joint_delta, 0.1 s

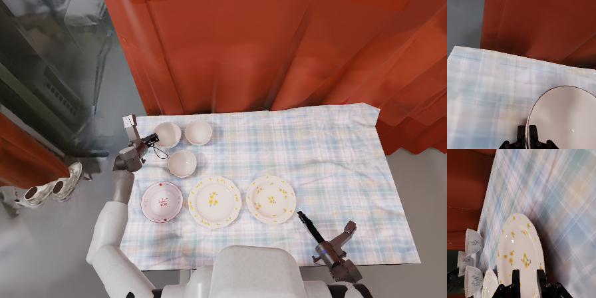R joints -58 13 24 -125 88 29 7, 282 -271 75, 86 34 -38, -27 -35 -90, 20. L joints -39 40 33 -66 -74 37 12, 661 357 86, 76 -15 -63, 6 -95 30, 5. Camera 59 51 1141, 45 -1 -90, -2 -100 0

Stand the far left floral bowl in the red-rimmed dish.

R500500500500500500500501 L498500498499499501500495
